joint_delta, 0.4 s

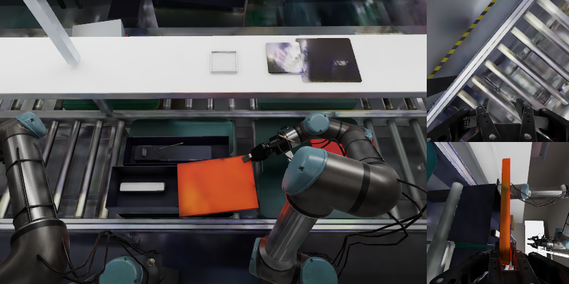R joints 70 -68 108 -62 -45 -74, 415 -108 154, -37 89 -26, -10 24 97, 21. L joints 122 -88 98 -100 -90 82, 350 680 266, 0 0 -100, 77 64 0, 54. Camera -6 0 1153, 45 2 -89, 1 -100 -2

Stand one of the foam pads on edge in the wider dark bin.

R500485492524500500479
